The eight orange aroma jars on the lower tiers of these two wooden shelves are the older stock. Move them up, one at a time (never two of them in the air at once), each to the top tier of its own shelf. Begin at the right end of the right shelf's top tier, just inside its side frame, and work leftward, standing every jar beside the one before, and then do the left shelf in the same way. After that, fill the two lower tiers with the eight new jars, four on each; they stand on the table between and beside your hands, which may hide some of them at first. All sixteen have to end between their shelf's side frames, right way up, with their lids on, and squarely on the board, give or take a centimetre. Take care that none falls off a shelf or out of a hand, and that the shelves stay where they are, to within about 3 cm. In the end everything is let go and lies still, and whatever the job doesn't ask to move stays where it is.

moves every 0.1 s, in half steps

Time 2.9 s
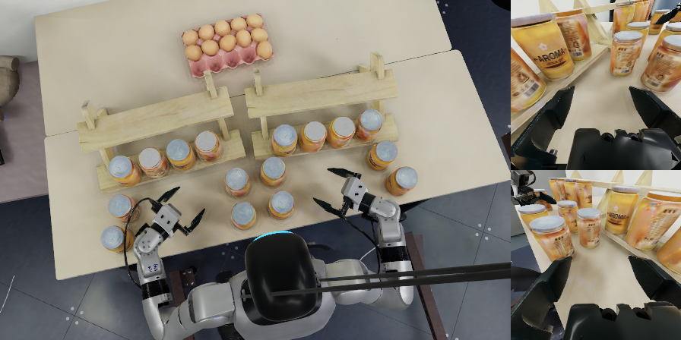C576 R543800315415527545546498589082e582782248 L460803306561528574575510434082e450785230

R526488511496512499487
R553476523493524496487
R556468524493526496493
R555462533495528497500
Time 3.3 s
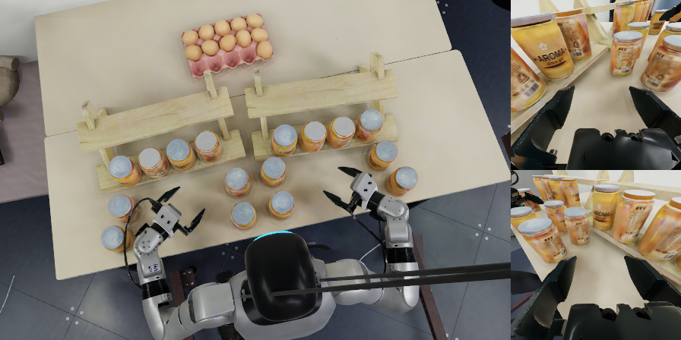C576 R550798318420531552555500584069e584780248 L460803306561528574575510434082e450785230

R555458542497530495500
R551460539497528495500
R551458543497528495500
R553456549497530495500
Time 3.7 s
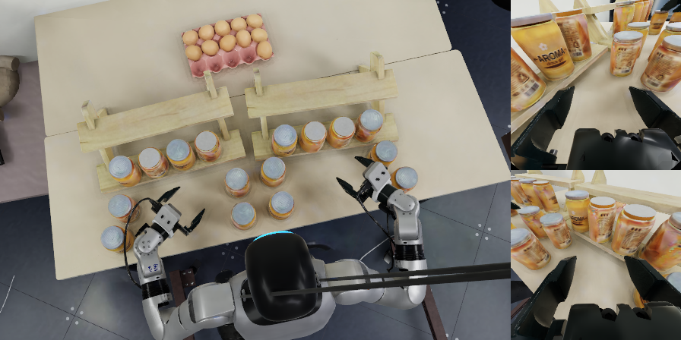C576 R558792324431536563568501574069e586776250 L460803306561528574575510434082e450785230

R550460545497528495500
R554466546496526497500
R557466550496522497500
R557466552496522497500
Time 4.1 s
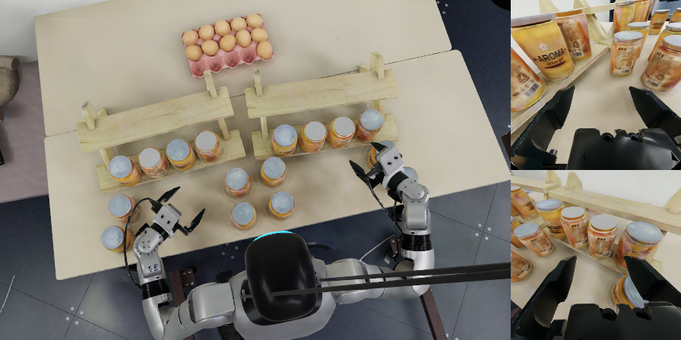C576 R568785334443540572578500562069e589772257 L460803306561528574575510434082e450785230

R540478533496516499500
R534486525498508502500
R532488525
R533488527
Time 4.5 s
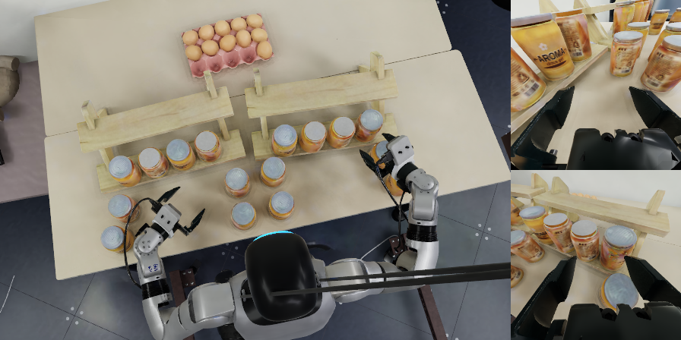C576 R574783338446541574581502558069e589770261 L460803306561528574575510434082e450785230

R530492524
R527494520
R521492516
R520492514
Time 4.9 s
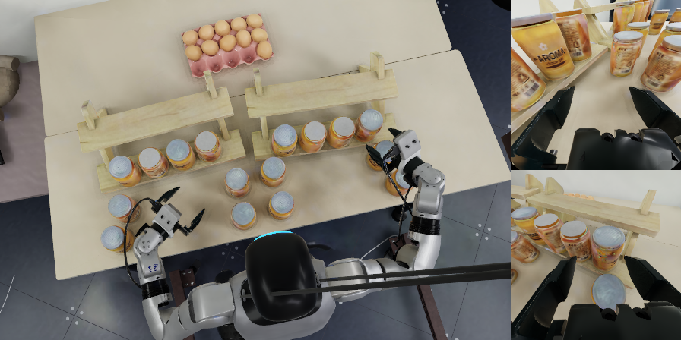C576 R577783341446541574582503558069e589768265 L460803306561528574575510434082e450785230

R517490516
R518490514
R518490514
R512492511
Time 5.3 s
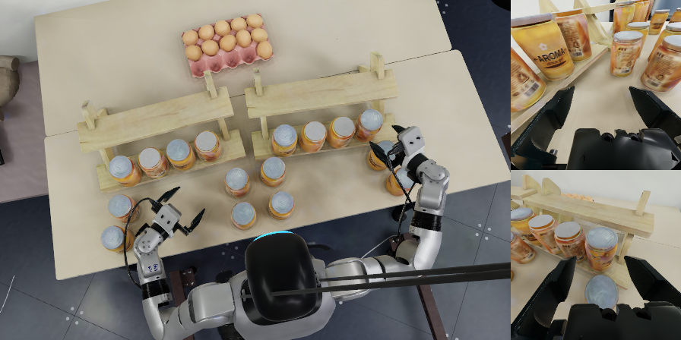C576 R579783343446541574582503558069e589767267 L460803306561528574575510434082e450785230

R507490507
R504490503
R504488503
R503490505
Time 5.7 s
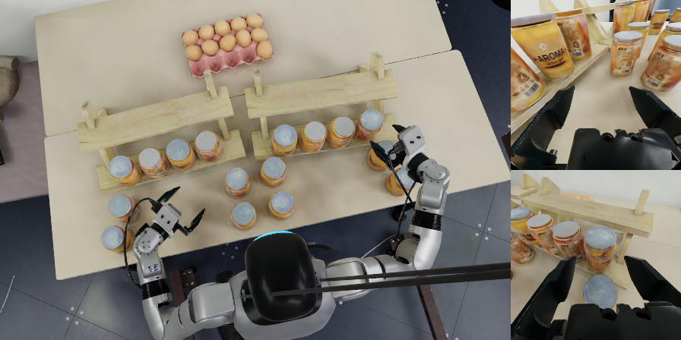C576 R580783344447541574582503558069e589767267 L460803306561528574575510434082e450785230

R503490505
R504490503
R502494500
R502496502
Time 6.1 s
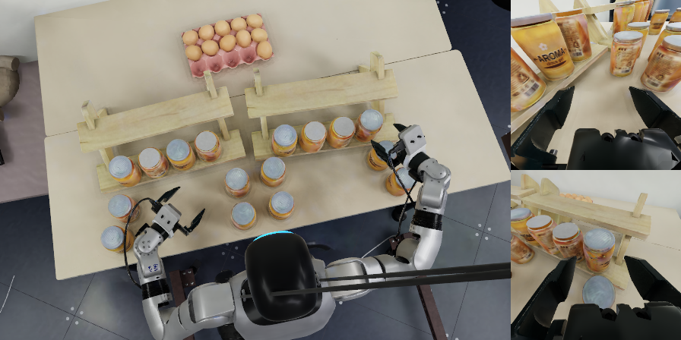C576 R580782344447541574582501558069e589767268 L460803306561528574575510434082e450785230

hold
hold
hold
hold
R488516520
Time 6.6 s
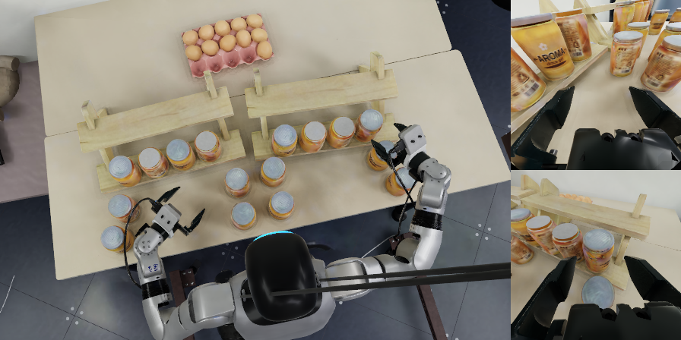C576 R580782345447541574582501558069e589767268 L460803306561528574575510434082e450785230

R475534542502500500500
R468548549
R471558541
R478548530
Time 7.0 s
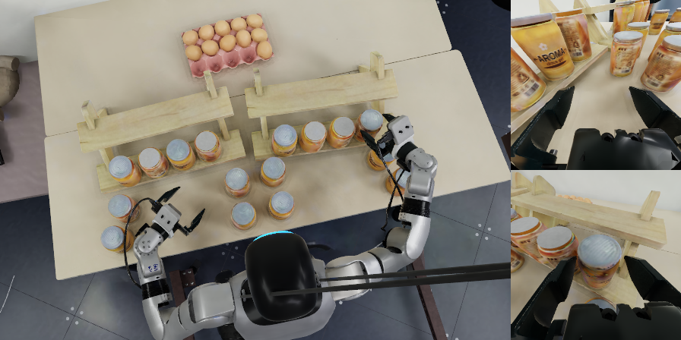C576 R575788353446539575581501558069e585770275 L460803306561528574575510434082e450785230

R483538523
R489526512
R493518507
R493510503498500498460
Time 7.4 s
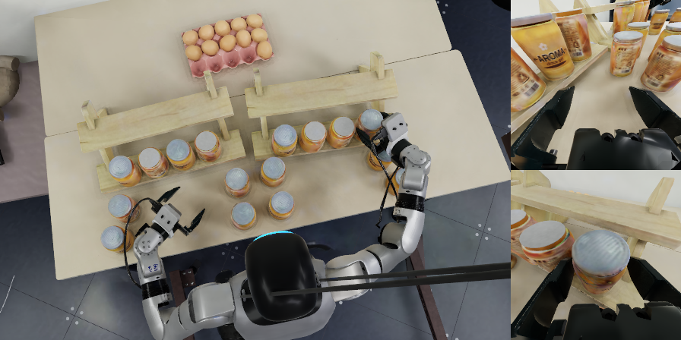C576 R573791355447540575581501558066e583771277 L460803306561528574575510434082e450785230

R493506503500500500460
R496506501500500500460
R496506501498500500460
R496506501498500500460
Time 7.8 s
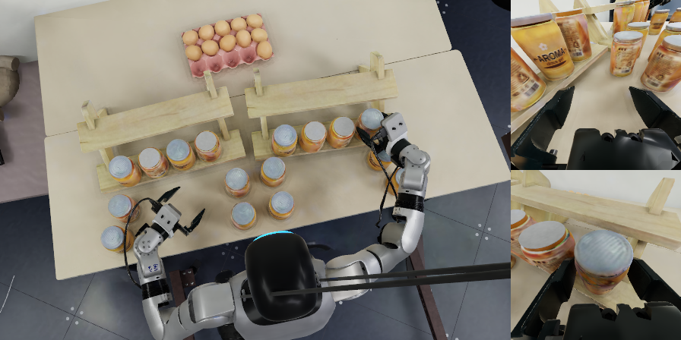C576 R573791355447540575581500558064e583771278 L460803306561528574575510434082e450785230

R496482501
R496458499
R494420499
R492386500505496503490
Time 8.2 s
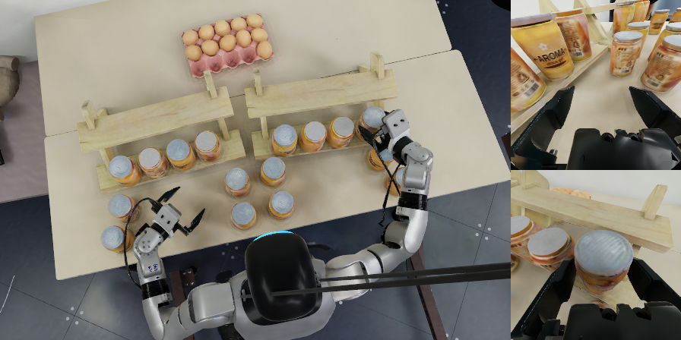C576 R574785355449544574582500557064e584767278 L460803306561528574575510434082e450785230

R491372502507496505490
R492378498505498505490
R492420498
R493464496
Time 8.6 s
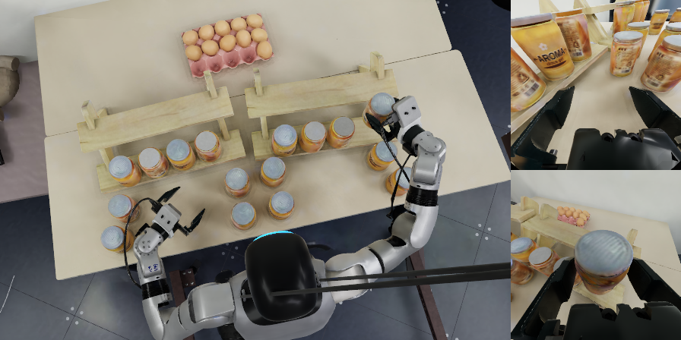C576 R574767355449541575583499556064e586759280 L460803306561528574575510434082e450785230

R493492496
R494488499
R494488499
R494488499
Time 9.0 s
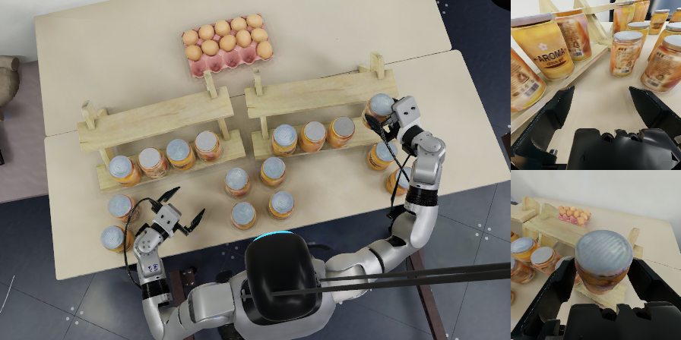C576 R573768355448542575582500557064e586759280 L460803306561528574575510434082e450785230

R496488499
R498490500
R500494500
R500494502
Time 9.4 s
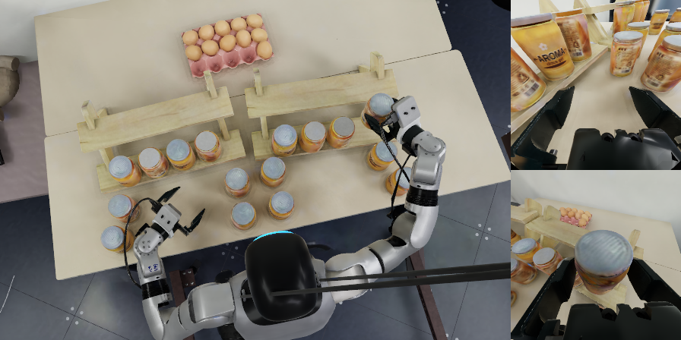C576 R573767355448541575582500558064e586759280 L460803306561528574575510434082e450785230

R500496502
hold
hold
hold
R498502530500506500490
